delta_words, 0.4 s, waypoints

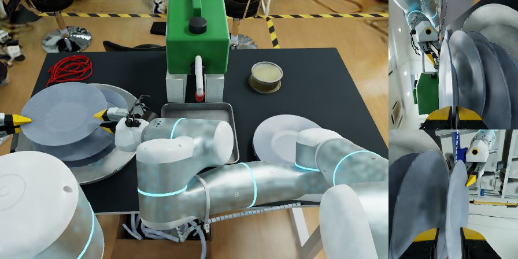R -256 707 603, -87 34 34, -32 -94 13, 29. L -466 715 602, 89 23 39, -21 97 -9, 4. Camera 845, 1 78 63, 100 -1 0

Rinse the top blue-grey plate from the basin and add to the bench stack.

R left 6 down 4 tipaway 0 open 1 L down 1 close 4
